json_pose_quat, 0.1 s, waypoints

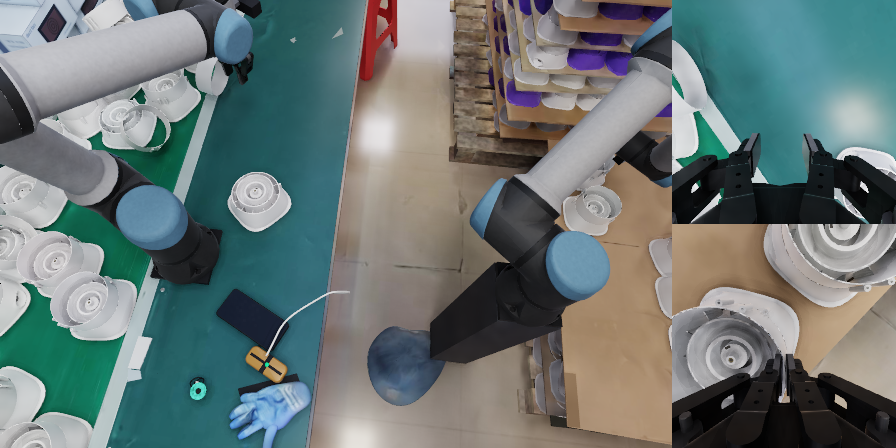R 526 -707 100, 0 0 -100, -62 79 0, 3. L 391 329 503, 0 1 -100, -50 -87 -1, 38. Camera -293 4 1205, 42 5 -91, 12 -99 0
{"right": {"position": [0.526, -0.707, 0.100], "rotation": [0.000, 0.327, -0.945, 0.001], "gripper": 0.003}, "left": {"position": [0.391, 0.329, 0.503], "rotation": [0.003, -0.966, 0.257, -0.001], "gripper": 0.038}}

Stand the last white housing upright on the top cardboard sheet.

{"right": {"position": [0.526, -0.707, 0.101], "rotation": [0.001, 0.325, -0.946, 0.001], "gripper": 0.038}, "left": {"position": [0.391, 0.328, 0.503], "rotation": [0.003, -0.966, 0.258, 0.000]}}
